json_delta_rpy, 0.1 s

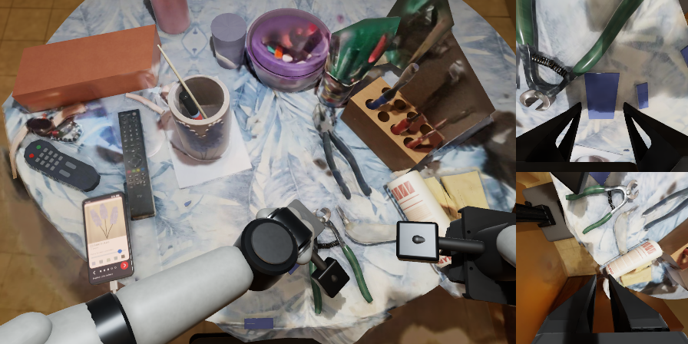R 346 -214 174, 0 0 -100, 98 -18 0, 19. L 398 -7 22, -1 1 -100, -67 74 1, 66. Camera 308 68 638, 34 -6 -94, -3 -100 5

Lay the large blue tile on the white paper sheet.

{"right": {"grip": 0.22}, "left": {"position": {"x": 0.5, "y": -0.2, "z": -2.1}, "grip": 0.74}}
